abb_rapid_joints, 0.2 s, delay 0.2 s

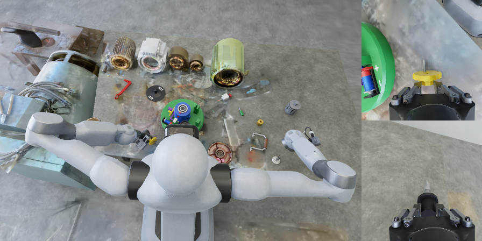R joints 48 1 -119 87 142 18 66, 216 -780 67, -21 -70 -68, -97 4 25, 30. L joints -44 -27 121 -123 9 17 19, 350 184 36, 30 -29 -91, -65 63 -42, 25. Camera -170 2 1291, 46 0 -89, 2 -100 1
T_ROB_R: MoveAbsJ [47.9,0.9,-119.4,87.4,141.6,17.5,66.1], vmax, fine, tool0;
T_ROB_R: g_MoveTo 29.9;
T_ROB_L: MoveAbsJ [-44.3,-27.3,120.6,-123.4,9.1,17.1,18.9], vmax, fine, tool0;
T_ROB_L: g_MoveTo 25.1;

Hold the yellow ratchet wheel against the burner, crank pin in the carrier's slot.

T_ROB_R: g_MoveTo 0.0;
T_ROB_L: MoveAbsJ [-44.3,-27.4,120.5,-123.3,9.0,17.0,19.0], vmax, fine, tool0;
T_ROB_L: g_MoveTo 40.2;
